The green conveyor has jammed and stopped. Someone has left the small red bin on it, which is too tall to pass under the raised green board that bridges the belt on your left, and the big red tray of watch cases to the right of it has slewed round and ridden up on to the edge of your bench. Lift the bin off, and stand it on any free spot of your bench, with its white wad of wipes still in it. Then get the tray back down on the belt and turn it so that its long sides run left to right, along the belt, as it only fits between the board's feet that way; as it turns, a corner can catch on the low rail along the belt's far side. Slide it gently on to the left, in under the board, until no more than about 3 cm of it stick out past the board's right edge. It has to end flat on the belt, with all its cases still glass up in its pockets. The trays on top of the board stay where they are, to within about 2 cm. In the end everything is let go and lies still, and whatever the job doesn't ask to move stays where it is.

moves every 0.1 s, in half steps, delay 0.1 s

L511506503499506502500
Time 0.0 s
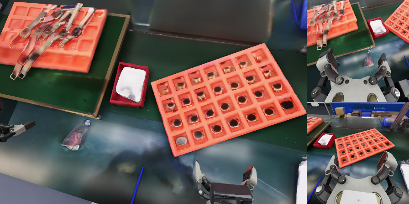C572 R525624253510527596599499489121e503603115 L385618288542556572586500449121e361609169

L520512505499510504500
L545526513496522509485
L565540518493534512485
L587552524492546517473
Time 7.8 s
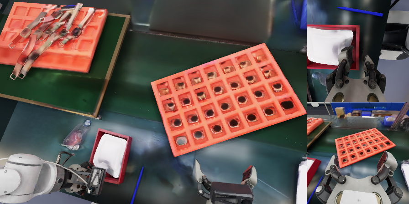C572 R525625254511528595599502488121e502604117 L431664235549587491484499401024e330576228

R540522525492518531482 L512442507503500497500
R554526533491524538470 L541440520507496496510
R560530540491526544480 L560448530507492496510
R563532543492526546470 L595462539511490493521
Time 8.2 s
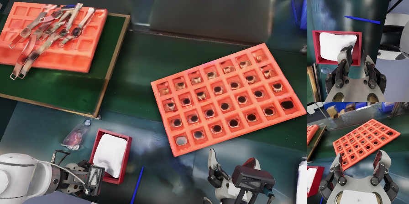C572 R536633260516541590590531470084e500612129 L440653239550587497488503401036e335579231

R563528543491528544480 L612480547513488494516
R563530543491528544470 L625488549512488493525e597580528
R562528545492526546480 L626492551512488493517e603574520
R563530543492526546470 L625496547511486493525
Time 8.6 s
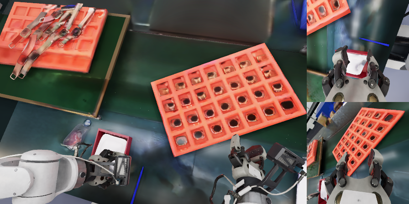C572 R546640267517553583572551453053e501619145 L461651249553585508496511401061e349589236

R563528543492528546479 L623498548511486495517
R563530543492528546470 L624502552513488494525
R562528545492526546480 L621512550513488494517
R554524539492522539473 L619524549513486494524e615532490
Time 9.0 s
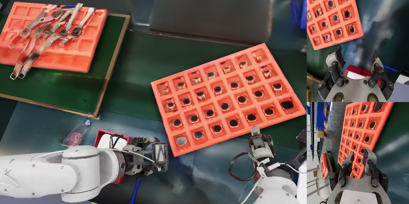C572 R560648275512565575537567436012e506621164 L488653260555581522508521403094e375599239

R548518533494518531483 L616532547511486495516e617526481
R530510521497512519493 L601534537507488494523
R520506513497508513500 L586532535507490496516
R508502506500504506500 L559522528506492498509
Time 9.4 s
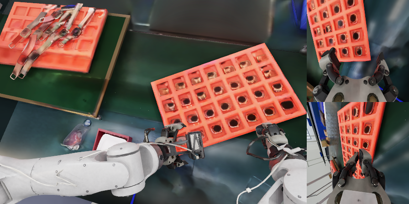C572 R565650279509568572523569432000e509621173 L506659267555577530516526405119e391601237

R505500503 L538512517504496499500
L515504510
L505500505
hold
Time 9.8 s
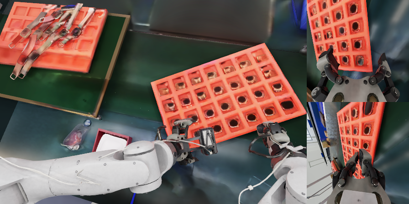C572 R565650279509568573523570432000e510620174 L511661269555577532517527405120e399601236

hold
L501498504
L501498504
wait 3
L498504501
L498510501
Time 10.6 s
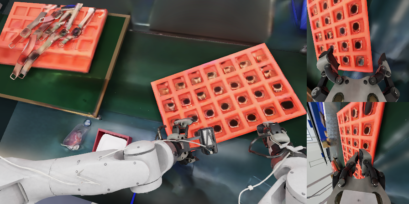C572 R565650279509568573523570432000e510620174 L511661269555577533517528406120e399601236

L497524503
L496536501
L495540503
L493538506
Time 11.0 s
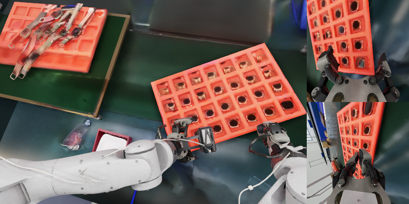C572 R565650279509568573523570432000e510620174 L511666271556576533518528406120e399601235

L486524516501502502500
L479514522
L468506535500506500500
L458502544498508501500
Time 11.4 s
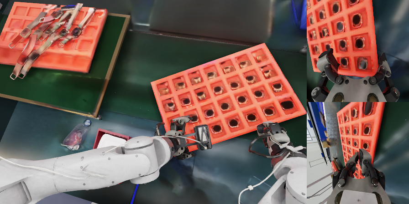C572 R565650279509568573523570432000e510620174 L507669275557576530513527405121e396601237

L447500556501506502500
L445500558502508501500
L447500558502508501500
L446500560501508502500
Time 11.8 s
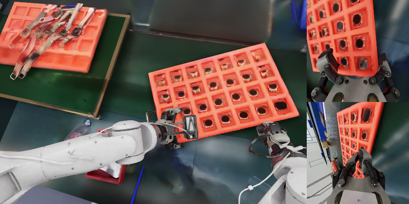C572 R565650279509568573523570432000e510620174 L498669284560576525506528404121e390598241

L448502562501508502500
L447502566501508502500
L449502565502508501500
L448502570503508503500e490486515
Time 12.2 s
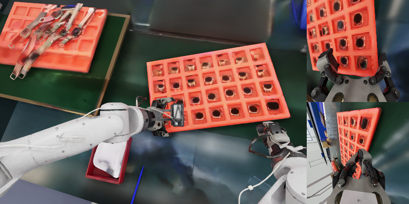C572 R565650279509568573523570432000e510620174 L490669294562576520497527404121e387594245

R504502507 L450504569503508503500e498484515
R508504514 L453504571501506502500
R521510538 L451506573501508504500
R530514558500502500500 L453506573503508503500
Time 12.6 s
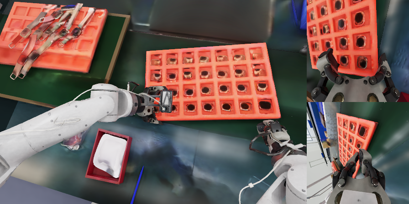C572 R567652283510568573522570432000e512619178 L484669304563576516491527404121e387591248

R541520576 L463504555502506501500
R550522586500502500500 L465506549503504503500
R563528574500504500500 L474494526
R568532560 L477480508
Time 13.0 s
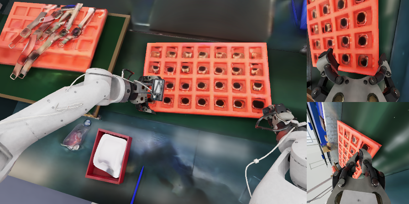C572 R579658299511568573521570432000e521612192 L479668312563576514486528405121e388587251

R572536537 L486458493
R570532523498504501500 L498446484
R555522512 L500454485
R534512510 L499468490
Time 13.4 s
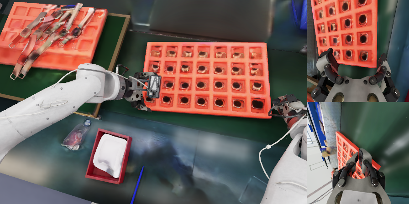C572 R589664304512568572520569431000e529606200 L478659310563576514486529405121e383586252

R518504504 L498486494
R508500500 L499496496
hold
hold
